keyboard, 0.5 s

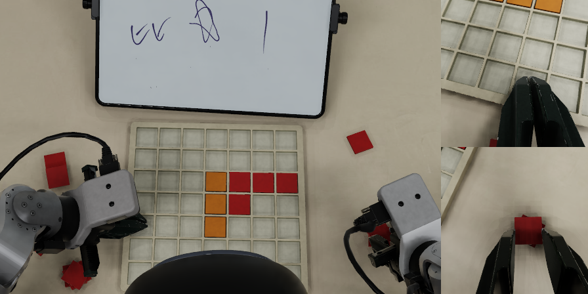R 209 841 243, -23 83 51, 91 0 41, 24. L -83 850 260, 69 70 17, 23 1 -97, 2. Camera 864, 2 92 39, 100 -2 0

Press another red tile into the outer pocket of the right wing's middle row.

R> a34 r11 w11 k4 q17 x11
